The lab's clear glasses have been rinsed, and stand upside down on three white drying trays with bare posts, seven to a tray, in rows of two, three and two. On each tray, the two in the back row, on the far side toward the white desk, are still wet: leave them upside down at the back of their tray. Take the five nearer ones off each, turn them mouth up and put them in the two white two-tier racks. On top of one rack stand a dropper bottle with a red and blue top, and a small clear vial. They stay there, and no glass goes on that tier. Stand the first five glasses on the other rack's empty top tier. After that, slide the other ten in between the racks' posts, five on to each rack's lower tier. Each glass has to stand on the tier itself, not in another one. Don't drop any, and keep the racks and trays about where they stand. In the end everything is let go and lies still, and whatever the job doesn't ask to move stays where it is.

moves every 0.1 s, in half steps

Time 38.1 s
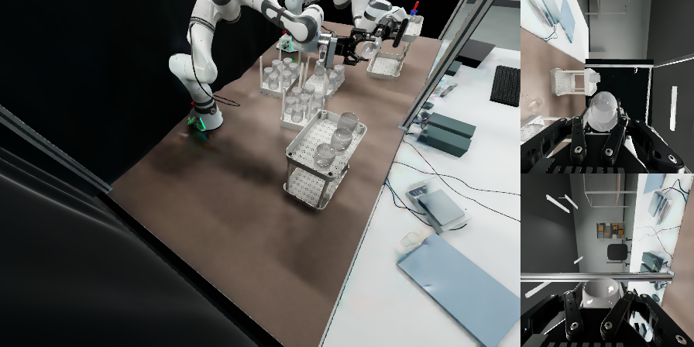C555 R617614486589500455500600500072e460576544 L621615498446500416500400500060e619606665

R500500500500500500460
R500500500500500500460
R500500500500500500460
R500500500500500500460 L499502502500500500519
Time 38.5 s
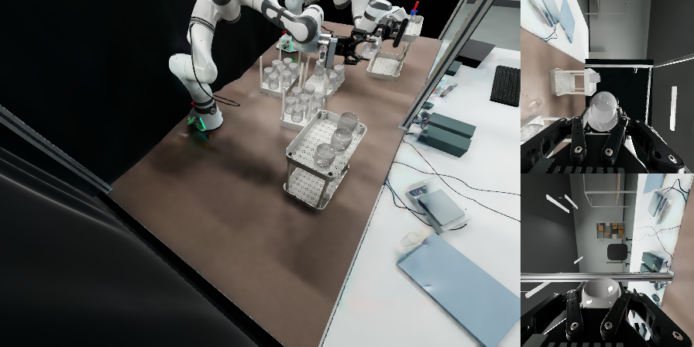C555 R617614486589500455500600500068e460576544 L621615498446500416500400500060e619605666

L499502502500500500519
R484500500 L506502513500500500519
R470498499 L514502524501500498513
R441496482491504508490 L519510559502500489500
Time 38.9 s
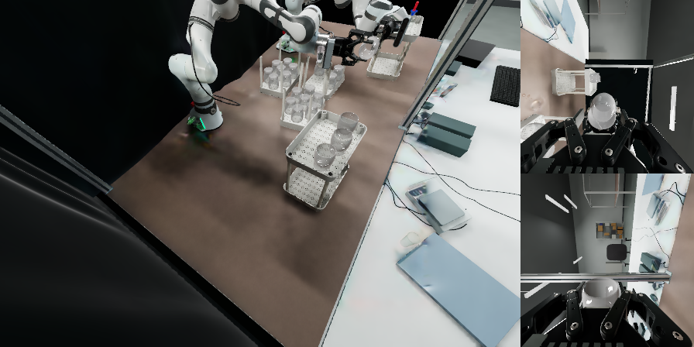C555 R613615485589501455498600499068e457575545 L623615502446501416499400500079e621603669

R425496466484508516490 L515514585505500480500
R414500429473516531490 L495528613512500463500
R417500408462520541490 L472536623515500451500
R417498389459524546490 L456542627520500442500
